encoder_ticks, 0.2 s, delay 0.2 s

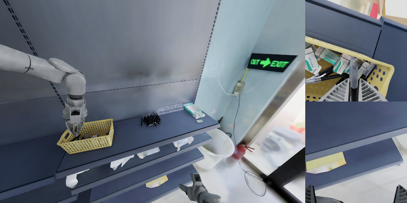R joints -86 0 -1 -113 0 -47 -1, 331 -227 -267, 49 -1 -87, 1 -100 1, 119. L joints -93 52 166 -93 0 -35 -69, 449 495 156, -9 35 -93, -54 77 34, 11. Base. Camera 58 27 593, 86 0 -50, 0 -100 0
1066,2047,2040,764,2043,1513,2040,119,993,2636,3940,991,2045,1654,1263,11,0,0,2048

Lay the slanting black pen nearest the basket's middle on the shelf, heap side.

1066,2047,2040,764,2043,1513,2040,119,931,2648,3964,906,2074,1717,1255,7,0,0,2048
